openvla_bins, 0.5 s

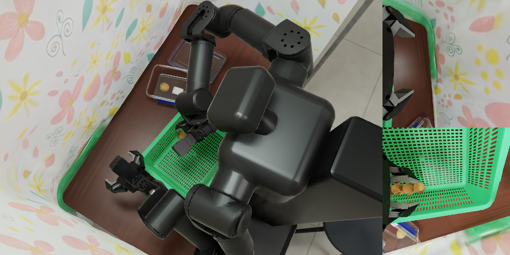R -28 21 1347, -42 15 90, -64 -75 -18, 45. L -245 126 1192, -64 -29 71, 60 -77 22, 107. Camera 1382, 0 -28 -96

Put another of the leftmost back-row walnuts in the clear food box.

129 135 135 131 128 126 107 128 128 128 128 128 128 255
